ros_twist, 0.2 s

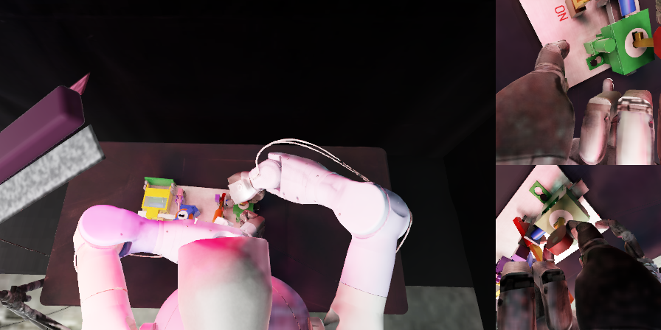R 434 -30 116, 17 -1 -99, -8 -100 0, 30, tips -52 -70 199, -49 -109 200, -28 -74 101, -8 -76 93, 11 -84 84. L 365 -19 75, 60 34 -73, 37 -92 -12, 66, tips -57 57 198, -55 137 198, -28 79 96, -7 80 91, 12 87 82. Camera 74 -35 1201, 41 -1 -91, -3 -100 0

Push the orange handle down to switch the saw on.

right_twist: {linear: {x: -0.001, y: 0.000, z: -0.013}, angular: {x: 0.00, y: 0.00, z: 0.00}}
right_gripper: {position: 0.000}
right_thumb: {thumb_x: 0.000, thumb_y: 0.000, thumb_z: 0.000}
right_index: {index_x: 0.000, index_y: 0.000, index_z: 0.000}
right_middle: {middle_x: 0.000, middle_y: 0.000, middle_z: 0.000}
right_ring: {ring_x: 0.000, ring_y: 0.000, ring_z: 0.000}
right_little: {little_x: 0.000, little_y: 0.000, little_z: 0.000}
left_twist: {linear: {x: 0.000, y: 0.000, z: 0.000}, angular: {x: 0.00, y: 0.00, z: 0.00}}
left_gripper: {position: 0.068}
left_thumb: {thumb_x: 0.000, thumb_y: 0.000, thumb_z: 0.000}
left_index: {index_x: 0.000, index_y: 0.000, index_z: 0.000}
left_middle: {middle_x: 0.000, middle_y: 0.000, middle_z: 0.000}
left_ring: {ring_x: 0.000, ring_y: 0.000, ring_z: 0.000}
left_little: {little_x: 0.000, little_y: 0.000, little_z: 0.000}
